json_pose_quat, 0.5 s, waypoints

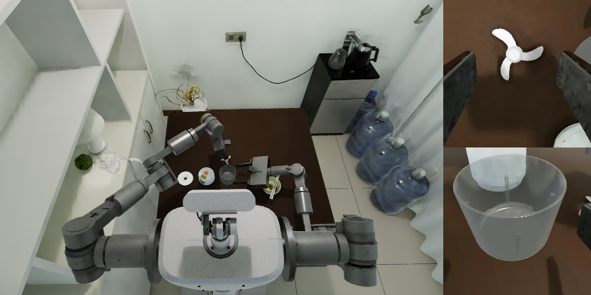R 481 -81 67, 16 90 -41, 98 -17 -1, 94. L 597 -17 93, 4 -25 -97, -98 -17 1, 53. Camera -175 -11 1306, 56 1 -83, -1 -100 -2
{"right": {"position": [0.481, -0.081, 0.067], "rotation": [0.350, -0.645, -0.539, -0.413], "gripper": 0.094}, "left": {"position": [0.597, -0.017, 0.093], "rotation": [0.086, 0.760, -0.637, 0.096], "gripper": 0.053}}

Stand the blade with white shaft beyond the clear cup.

{"right": {"position": [0.473, -0.124, 0.117], "rotation": [0.353, -0.646, -0.537, -0.412]}, "left": {"position": [0.595, 0.001, 0.157], "rotation": [0.081, 0.760, -0.638, 0.095], "gripper": 0.094}}
